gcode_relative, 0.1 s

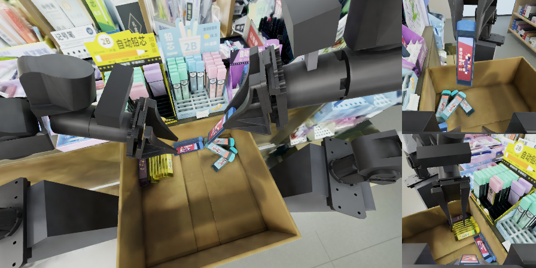R 102 -103 295, 25 84 -48, 95 -31 -4, 27. L 106 18 209, -11 -91 -40, -99 11 2, 29. Camera -42 -28 519, 48 -7 -88, -14 -99 0

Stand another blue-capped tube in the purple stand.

T1 G91 G1 X7.1 Y-9.6 Z7.8 A-1.2 B1.1 C-3.6 S16.9
T2 G91 G1 X2.0 Y-2.4 Z-9.9 A3.3 B-1.8 C1.6 S17.4
